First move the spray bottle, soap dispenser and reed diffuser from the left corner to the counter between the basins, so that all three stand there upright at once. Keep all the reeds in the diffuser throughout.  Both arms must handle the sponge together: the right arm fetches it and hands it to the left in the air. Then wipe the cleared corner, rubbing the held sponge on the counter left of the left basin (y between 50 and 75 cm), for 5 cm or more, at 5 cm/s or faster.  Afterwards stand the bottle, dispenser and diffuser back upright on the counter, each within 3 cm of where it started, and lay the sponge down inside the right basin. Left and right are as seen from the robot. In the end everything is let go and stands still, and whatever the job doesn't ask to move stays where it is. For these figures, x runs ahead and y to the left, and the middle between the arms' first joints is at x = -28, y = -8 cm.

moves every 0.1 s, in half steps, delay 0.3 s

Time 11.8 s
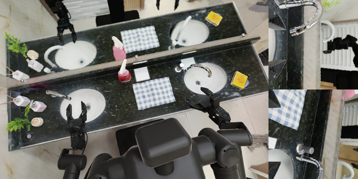C577 R589721298463556574589499546108e610679166 L406724280475526593597499526070e427670144

L362528475497458497500
L362526477496456499500
L368526483496454499500
L376524486497454497500
L409516494499466498505
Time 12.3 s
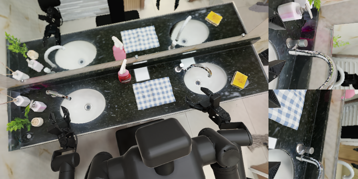C577 R589721298463556574589499546108e610679166 L372733271446531578582500557071e429678147

L433508498500476500505
L467504502500488500500
L489498503
hold
hold
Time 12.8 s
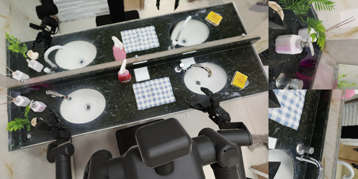C577 R589721298463556574589499546108e610679166 L348739267425534557561500580074e426687156

hold
L487504511
L474510521500498500500
L460516536
L450520544502498500500
L449518541
L454516536
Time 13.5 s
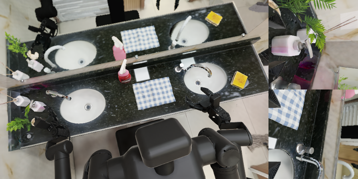C577 R589721298463556574589499546108e610679166 L343740270424534556559500580075e424689160

L464512528
L472508524
L484504515500500500466
L494498507500500500466
L500498502500500500474
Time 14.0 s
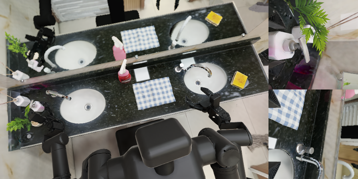C577 R589721298463556574589499546108e610679166 L333745278424534555559500581075e420693171

L500500502500500500484
L504494509500500500484
L508488516500500500484
L526484521
L538480522
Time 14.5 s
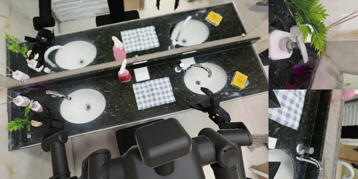C577 R589721298463556574589499546108e610679166 L331745279424534555558500581059e419694173

L544476515
L544474505
L537472499
L532474497
L517482498
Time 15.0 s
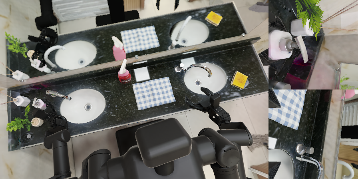C577 R589721298463556574589499546108e610679166 L339742282424535555558500581059e419694172

L504490501
L498492500
L498494501
L498494501
L498494501
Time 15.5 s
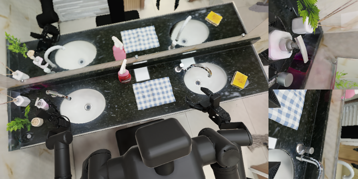C577 R589721298463556574589499546108e610679166 L344739282424535555559500581059e420693169

L498494501
L498494501
L500496502
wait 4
L524498494500508500490
L546498487500514500490
L583502473498524500490
L609502467498534500490
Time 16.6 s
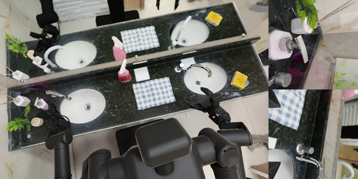C577 R589721298463556574589499546108e610679166 L345738282424534556559500580059e421692168

L626504465498538500490
L630506464498536500490
L637508471496536499490
L637510480496536499490
L638508498499536498490
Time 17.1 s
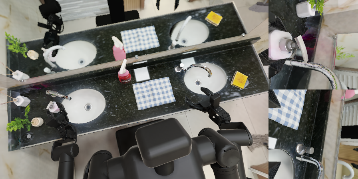C577 R589721298463556574589499546108e610679166 L369737277441533574578500562059e426683153

L637510511499534498490e512486484
L634506534499532498490e499504504
L626506549499528498490
L621500570500526500490
L616498582500526498490
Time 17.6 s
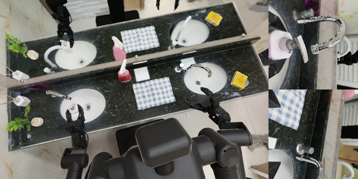C577 R589721298463556574589499546108e610679166 L403737277467534588594501535059e429677146

L612494591500526498490
L605492593500524500490
L604488597502522500490
L602486599502522499490e504572585
L590492594502518499490
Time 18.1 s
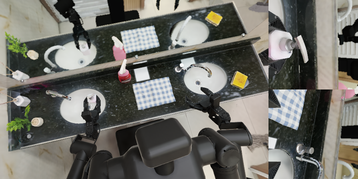C577 R589721298463556574589499546108e610679166 L432738295488535593599501513059e424686157

L578494585502516499490
L554518558500512498490
L532538537500506500490
L515552514
L511544505
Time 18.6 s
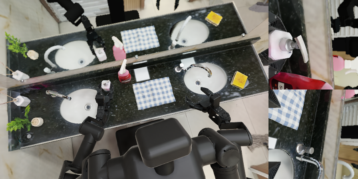C577 R589721298463556574589499546108e610679166 L454737317503534594600500497059e425700176

L504528499
L504512499
L502504499
L502504499
L503504497
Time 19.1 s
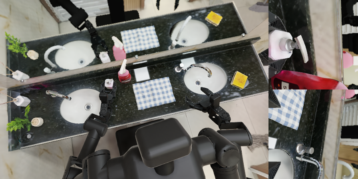C577 R589721298463556574589499546108e610679166 L457745320504534594600501495059e428705181

L503504497
L502504499
L502504499
L502504499
L502504499
L500504498
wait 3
L500502498500500500518
L500502498500500500518
L500502500500500500515
L500498502502500500506
L497488477
L497480452
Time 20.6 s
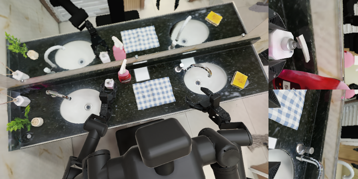C577 R589721298463556574589499546108e610679166 L457746320505535594600500495071e428704180

L483470424496498501500
L471460407494498501500
L439450411485492501494
L413450419477488501494
L397436432479484503490
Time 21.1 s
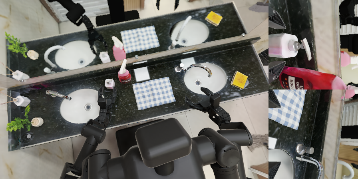C577 R589721298463556574589499546108e610679166 L455741309504535593600500496075e424697172

L388438434479478503493e499420438
L383436441483474502491e521448439
L375432447485468503494
L372430452485464503493
L370428458487464501495
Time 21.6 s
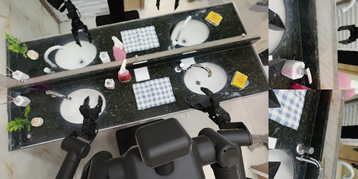C577 R589721298463556574589499546108e610679166 L433728290492553585599498511065e416675157

L364432465490462500494
L359438470490458500495
L356448482490456500494
L354456489492454498500
L354472498495452497495
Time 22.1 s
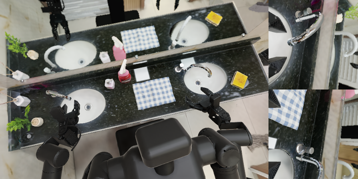C577 R589721298463556574589499546108e610679166 L401714277468565569591499542056e417668152

L355484506495450495500
L358504515495450495500
L361514522495450495500
L364524525495450495500
L363526529497450495500
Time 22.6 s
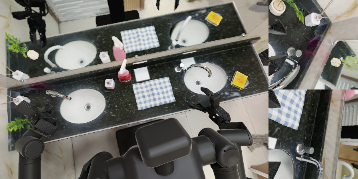C577 R589721298463556574589499546108e610679166 L365707275446571545564500577050e406661165

L368528528497452495495
L373526525497454497495
L401520517496466499495
L426514509496476499500
L463508501496488499500
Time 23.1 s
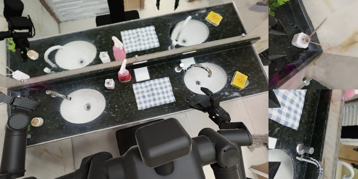C577 R589721298463556574589499546108e610679166 L331713283437576517525498597048e395650189

L486500499
hold
hold
hold
L487516501
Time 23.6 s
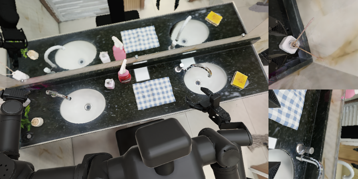C577 R589721298463556574589499546108e610679166 L319716284436577507511500599044e393643206

L473534502
L456554502
L446564501
L445564497
L448562494
L458550496
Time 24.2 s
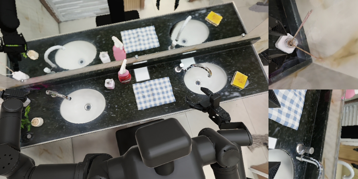C577 R589721298463556574589499546108e610679166 L313723286437577508511499599044e394643212

L466538494
L483520496
L493506496
L500500502502500500467
L501498504502500500467
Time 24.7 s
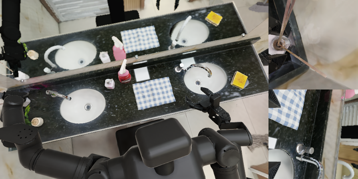C577 R589721298463556574589499546108e610679166 L303735286436577507511500599044e398650227

L501498502500500500476
L500498500500500500486
L501478502500500500485
L503458503500500500485
L502446507
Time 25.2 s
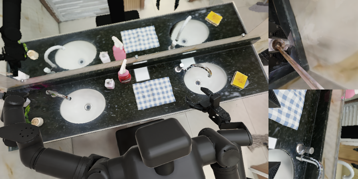C577 R589721298463556574589499546108e610679166 L302736286436577506511500599027e398650228

L504446507
L502466507
L501486504
hold
hold
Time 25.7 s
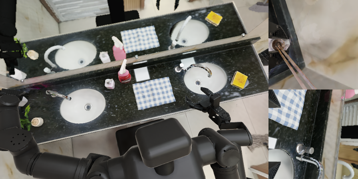C577 R589721298463556574589499546108e610679166 L303727286436577506511501599027e397646224

L498496500
L498496500
hold
hold
hold
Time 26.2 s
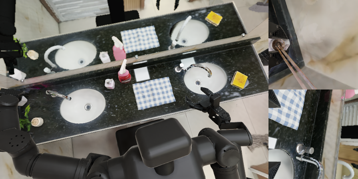C577 R589721298463556574589499546108e610679166 L304726287436577506511501599027e396645223

L520492509
L543486517
L583478532
L608470538502504499490
L630470525504512499490
L634474506504516499490
L634486475503520497490
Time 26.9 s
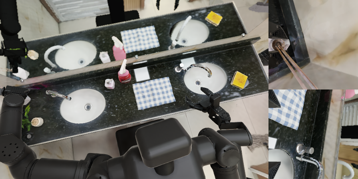C577 R589721298463556574589499546108e610679166 L314723289435576505509502600027e395643216

L631490460503524497490
L630496449503528497490
L629498451502534499490
L630498457502540499490
L633502460500542498490
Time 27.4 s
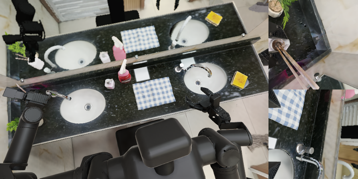C577 R589721298463556574589499546108e610679166 L346718283437576515525501597027e395649191

L635506469500548498490
L638508476500554498490
L634508483500556500490
L632510489500558500490
L632514497498558500490
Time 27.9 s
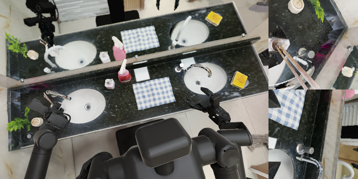C577 R589721298463556574589499546108e610679166 L380719274448576539560500580027e404662166

L633514503498558500490
L636512516500556500490
L636512523500554500490
L640514534498554500490
L636512541498550500490e438468594
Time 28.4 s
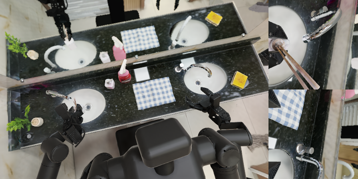C577 R589721298463556574589499546108e610679166 L413721274474576560592500540027e410662158

L632510550498546500490
L631512552498544500490
L624514557498544500490
L624514559498542500490
L611516553498538501490
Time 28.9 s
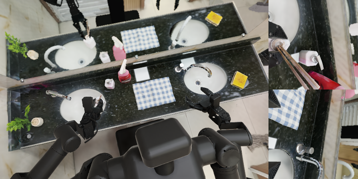C577 R589721298463556574589499546108e610679166 L447724285502576565600500497027e399655179

L602518545498536501490
L569534531498524501490
L541550518498514500490
L518556502498506500490
L507550496
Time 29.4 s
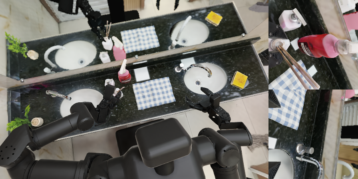C577 R589721298463556574589499546108e610679166 L474727299523576561594500465027e395641218

L502532492
L501514494
L502504499
L500504498
L501504496
